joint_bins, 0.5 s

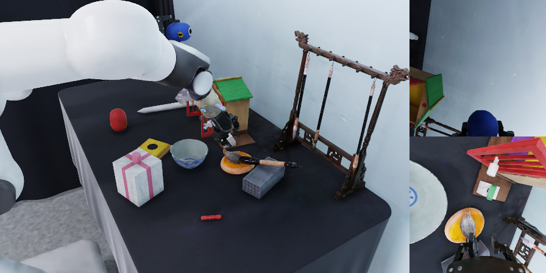R joints 96 19 -127 -69 33 25 25, 614 -114 92, 52 10 -85, 82 23 53, 33. L joints -18 23 21 -118 -124 -36 32, 564 173 334, 99 -9 -12, 14 31 94, 56. Camera 178 -813 621, 38 75 -54, 90 -45 0

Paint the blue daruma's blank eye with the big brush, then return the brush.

130 150 124 133 95 80 141 124 128 128 128 128 128 128 128 169
